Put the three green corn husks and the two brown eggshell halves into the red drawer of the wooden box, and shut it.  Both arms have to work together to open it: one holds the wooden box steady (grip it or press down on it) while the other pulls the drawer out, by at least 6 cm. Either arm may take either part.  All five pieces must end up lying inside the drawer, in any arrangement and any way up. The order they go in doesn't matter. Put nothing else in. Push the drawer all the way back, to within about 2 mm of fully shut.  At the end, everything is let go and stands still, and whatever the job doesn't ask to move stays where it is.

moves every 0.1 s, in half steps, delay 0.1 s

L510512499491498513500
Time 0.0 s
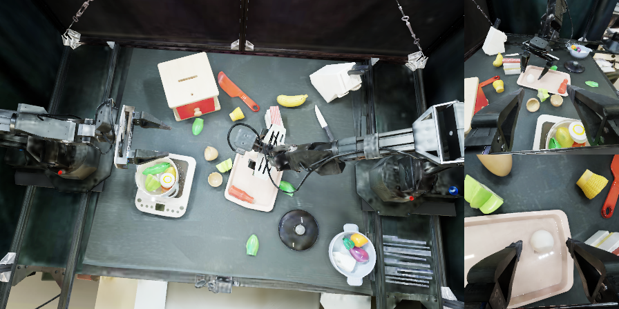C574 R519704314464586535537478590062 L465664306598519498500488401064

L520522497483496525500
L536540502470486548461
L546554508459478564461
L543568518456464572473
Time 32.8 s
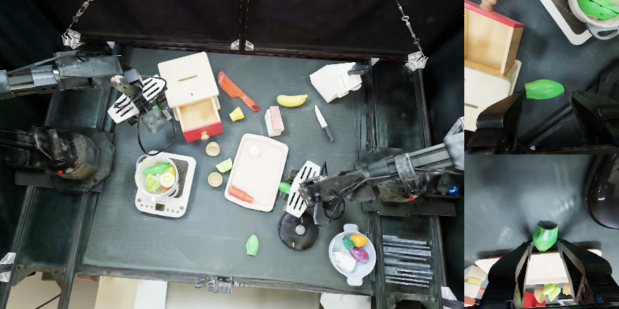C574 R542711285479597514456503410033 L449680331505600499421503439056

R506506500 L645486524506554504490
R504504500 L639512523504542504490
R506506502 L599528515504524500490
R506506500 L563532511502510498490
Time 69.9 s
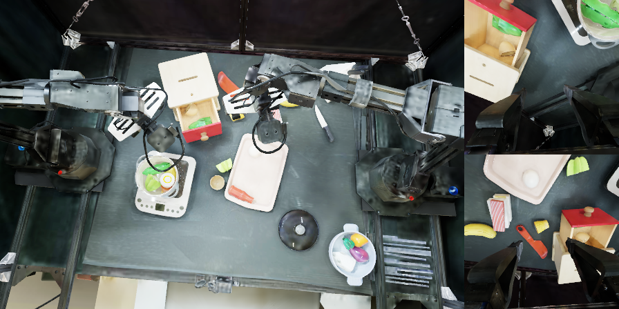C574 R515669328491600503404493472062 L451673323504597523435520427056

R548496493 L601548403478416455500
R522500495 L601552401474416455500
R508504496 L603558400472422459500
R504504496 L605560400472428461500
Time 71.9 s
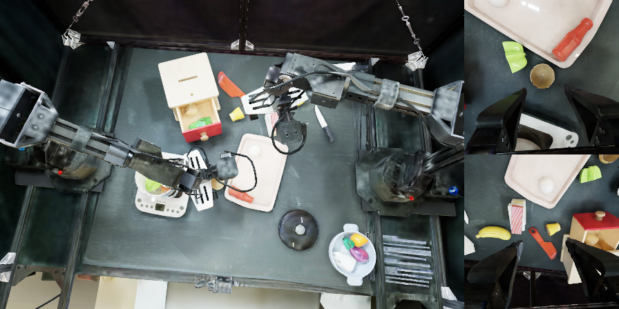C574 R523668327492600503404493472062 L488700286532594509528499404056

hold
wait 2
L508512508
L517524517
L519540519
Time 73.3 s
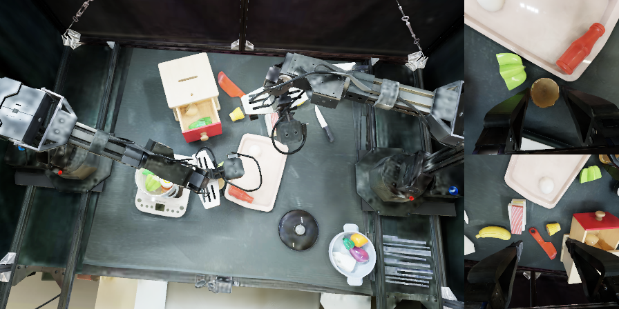C574 R523668327492600503404493472062 L492708287533594508527499404043

L498510504500498502487
L498510506500498502487
L498510506500498502487
L496510506
L494510504
L490492503
L486476501
L472436507505526510490
L465398512509554514490
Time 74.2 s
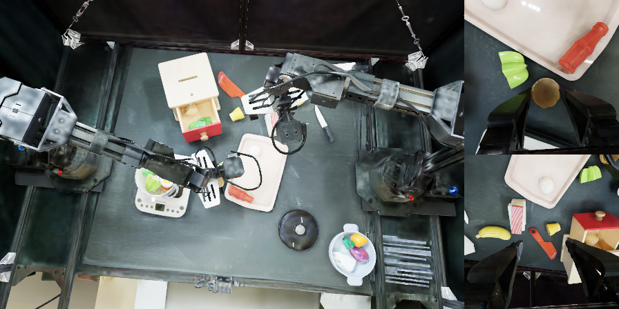C574 R523668327492600503404493472062 L491707288531595509526501403040

L466384536511578517490
L467390554509592520490
L470410574507598520490
L472422582503598518490
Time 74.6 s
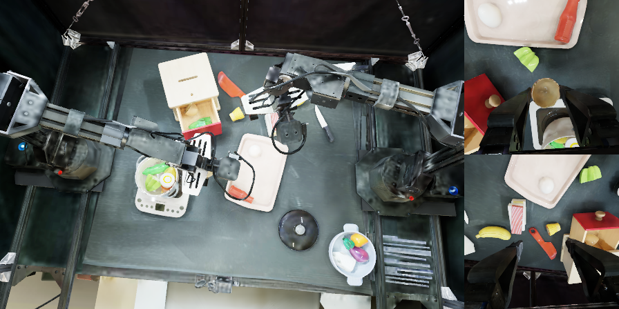C574 R523668327492600503404493472062 L485691296522598504473510404040

L477438591501600516490
L479444595497602514490
L482458609495596510490
L482468621492592508490
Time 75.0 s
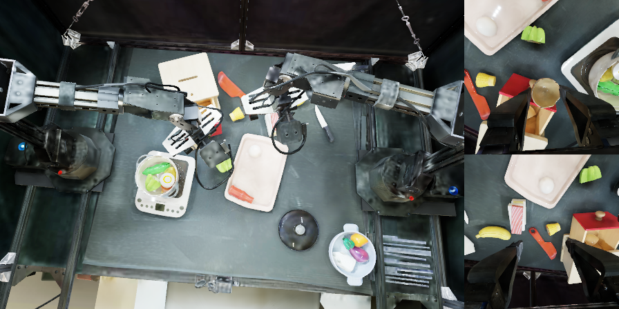C574 R523668327492600503404493472062 L481682313510599496419506442040

L487492601492558506490
L490510575494524504490
L498510532496508502490
L500504506
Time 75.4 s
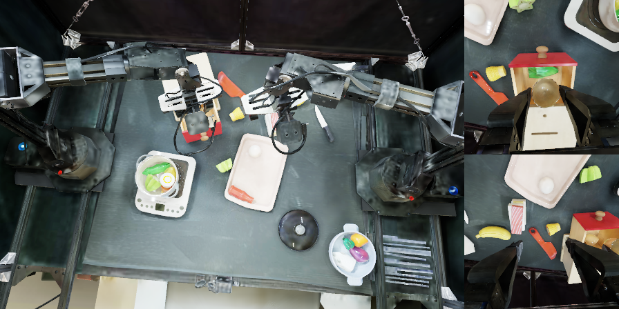C574 R523668327492600503404493472062 L478681331504600492404501471040

L502496496
L502496492
L502496494
L502496492
L502498494
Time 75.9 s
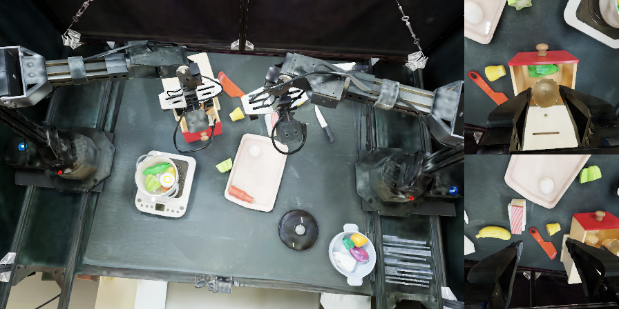C574 R523668327492600503404493472062 L478681332503600491404501472040

L502498496
hold
L502498496
hold
L502524496
L502548494
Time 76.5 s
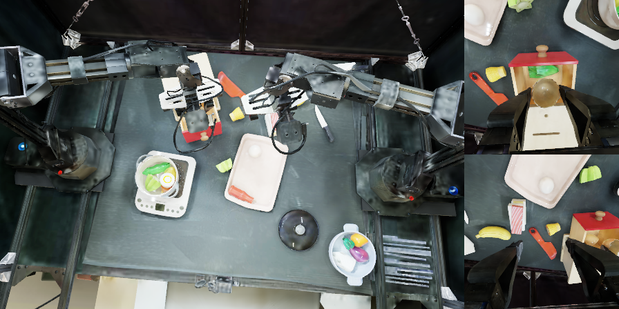C574 R523668327492600503404493472062 L478681331504600491404501472040

L498576492
L493588488
L493578490
L491564490498502502490
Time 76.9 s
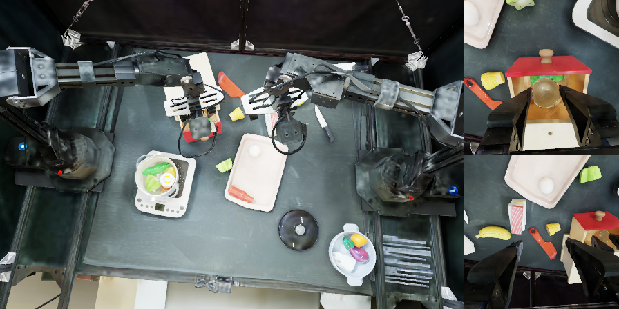C574 R523668327492600503404493472062 L480691331505599491404502472040

L491542490
L492530492
L492518494500502504514
L490514495500502504509
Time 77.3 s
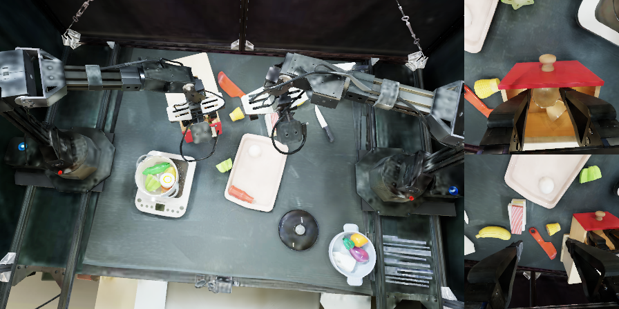C574 R523668327492600503404493472062 L480697330506599491404503472041

L490512495500502504506
L490510497
L490512497
L492508498
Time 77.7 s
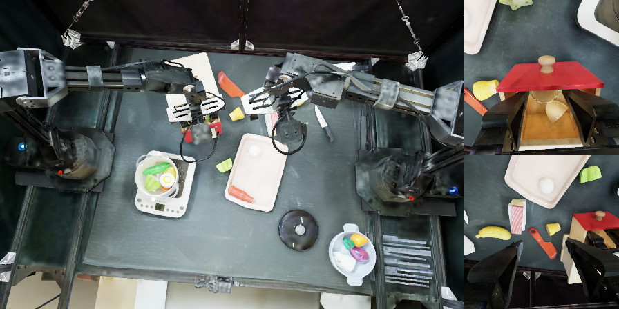C574 R523668327492600503404493472062 L480697330505599491404502473048

L494506498
L496502500
L498482500
L498464504
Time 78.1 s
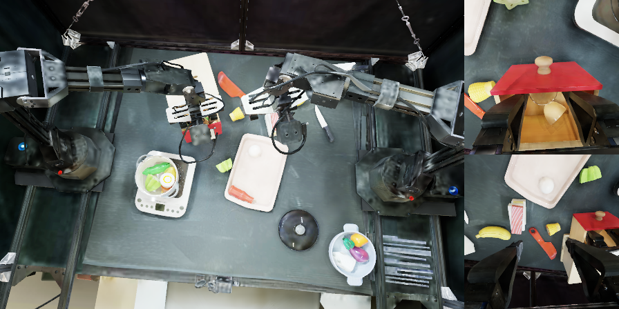C574 R523668327492600503404493472062 L479698330504600491404501473048

L500434508
L507404514
L517402483512498497514
L522410455522498501514
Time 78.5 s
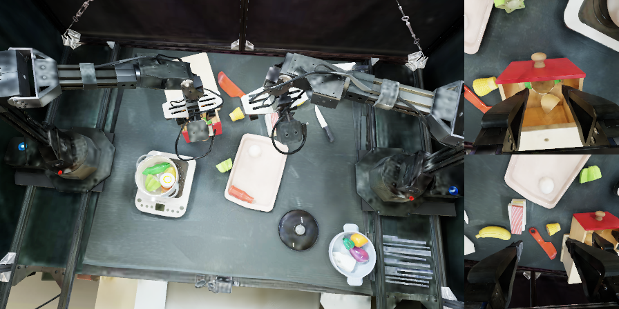C574 R523668327492600503404493472062 L477690330501600491404499474050

L528448428550500507510
L530480424573502514500
L529516436583506518500
L526536453585506520500
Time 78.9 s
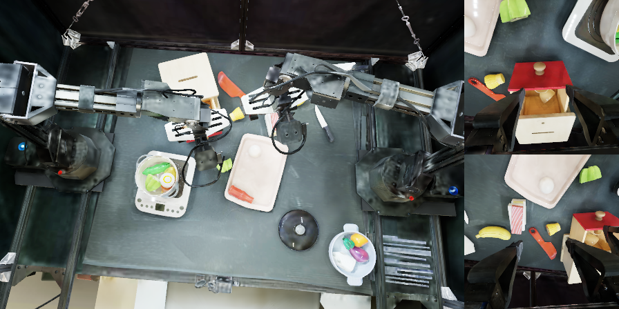C574 R523668327492600503404493472062 L480684318493598521404499472061

L516546491567502513500
L507546520546500508500
L499524556524498501500
L486508577512498499500
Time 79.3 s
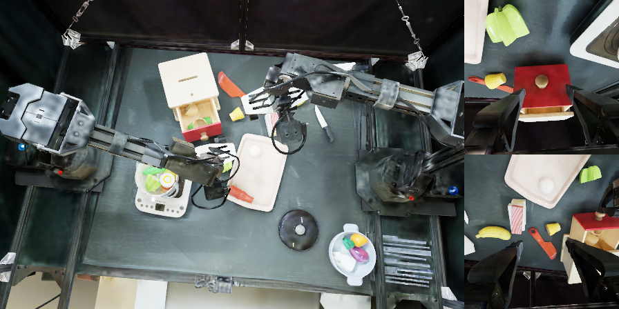C574 R523668327492600503404493472062 L482693315486583554403500475061

L479498591504498498500
L479488597
L479486597
L479486595502496496500
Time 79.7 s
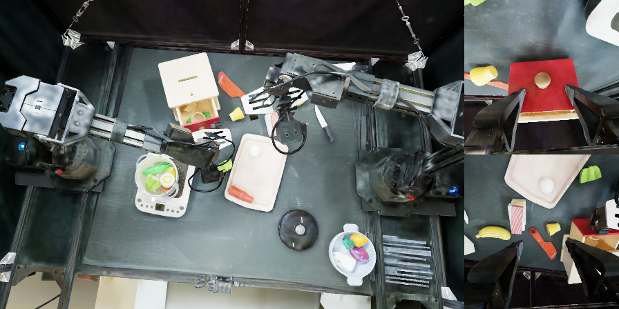C574 R523668327492600503404493472062 L479695328485581556403499475061

L482486577504496496500
L487486557
L490484543
L494486536
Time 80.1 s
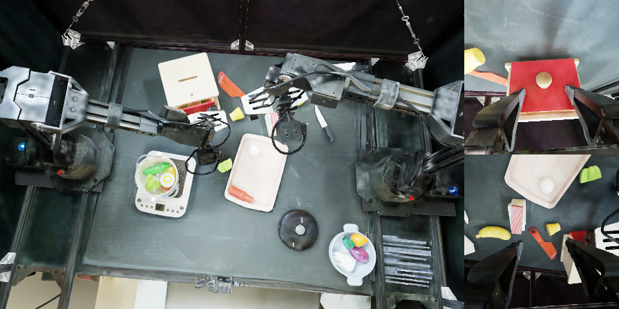C574 R523668327492600503404493472062 L476695339485581556403500474061

L494486536
L492486536
L493486526
L497486518
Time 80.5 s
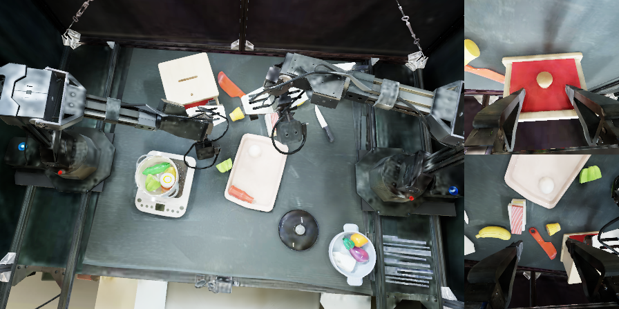C574 R523668327492600503404493472062 L475695343485581557403500474061

L507464486
L514444457
L521432441
L527432437500502494500
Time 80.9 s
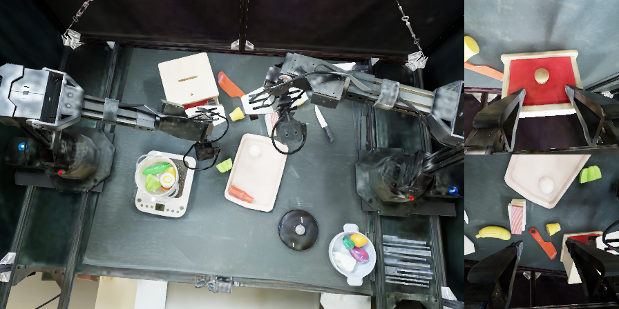C574 R523668327492600503404493472062 L475690338483581557404499474061

L520450463500500492500
L513466487500498492500
L510476499500498494500
L508480504502498494500
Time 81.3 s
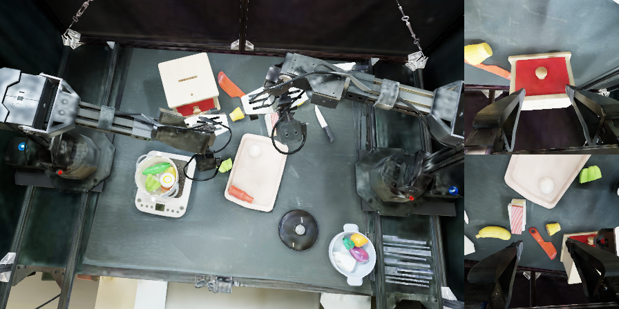C574 R523668327492600503404493472062 L477686332484581557403499475061

L508480504502498494500
L508482504502498494500
L506484504
L504490504
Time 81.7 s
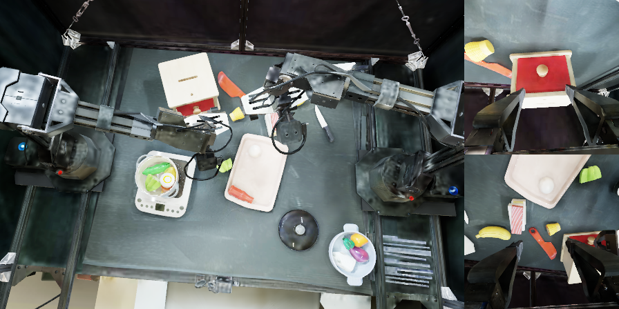C574 R523668327492600503404493472062 L478685333485581557403500474061

L502494504
hold
hold
hold
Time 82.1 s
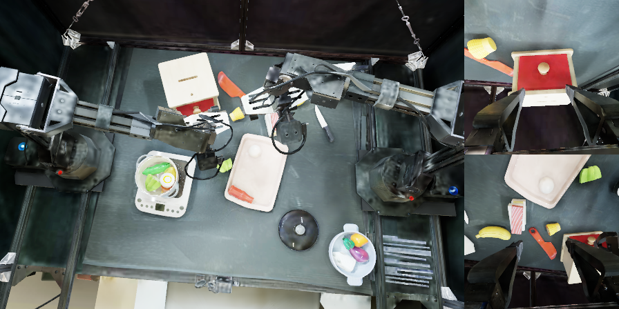C574 R523668327492600503404493472062 L478684333486581557403501474061

hold
hold
hold
hold
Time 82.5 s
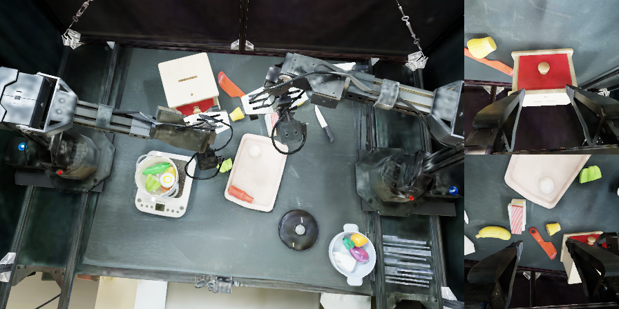C574 R523668327492600503404493472062 L478684333486581557403501474061

hold
hold
hold
hold
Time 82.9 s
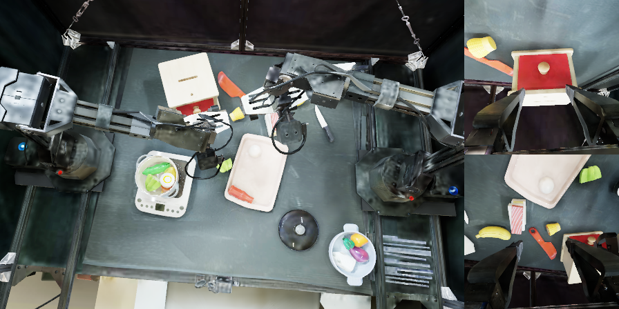C574 R523668327492600503404493472062 L478684333486581557404501474061

hold
hold
hold
hold
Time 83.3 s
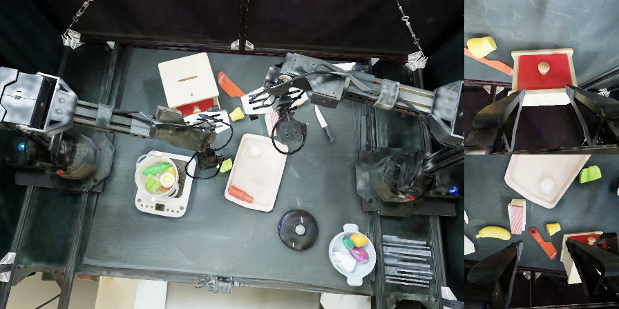C574 R523668327492600503404493472062 L478684333486581557404501474061

done
